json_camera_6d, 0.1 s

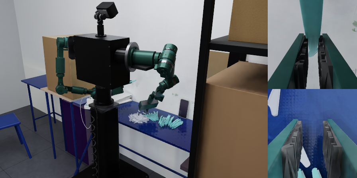R 102 188 2093, -15 50 86, 96 -15 25, 18. L -30 -58 1967, 97 -22 1, 22 97 6, 9. Camera 920, 0 -94 -34
{"right": {"position": [0.102, 0.188, 2.093], "rotation": [-0.252, -0.856, 0.451, 0.956, -0.148, 0.253], "gripper": 0.018}, "left": {"position": [-0.030, -0.058, 1.967], "rotation": [0.027, 0.057, -0.998, 0.222, 0.973, 0.062], "gripper": 0.009}}

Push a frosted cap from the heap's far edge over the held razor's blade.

{"right": {"position": [0.103, 0.191, 2.093], "rotation": [-0.218, -0.860, 0.462, 0.968, -0.130, 0.214], "gripper": 0.018}, "left": {"position": [-0.030, -0.058, 1.967], "rotation": [0.028, 0.058, -0.998, 0.223, 0.973, 0.062], "gripper": 0.000}}
